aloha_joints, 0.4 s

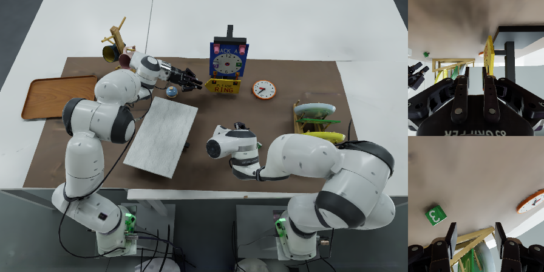R joints -2 -9 52 -147 -51 124 -14, 372 -200 76, 52 -51 -69, 85 32 41, 48. L joints -32 32 11 -96 -79 112 -58, 629 38 113, -5 -88 -47, 100 -6 1, 24. Camera -168 -4 1145, 44 1 -90, 2 -100 0
[-0.557, 0.551, 0.194, -1.678, -1.378, 1.959, -1.013, 0.27, -0.032, -0.154, 0.901, -2.563, -0.889, 2.160, -0.242, 0.55]

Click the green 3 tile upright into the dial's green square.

[-0.557, 0.551, 0.194, -1.678, -1.378, 1.959, -1.013, 0.27, 0.017, -0.040, 0.988, -2.622, -1.021, 1.983, -0.434, 0.54]
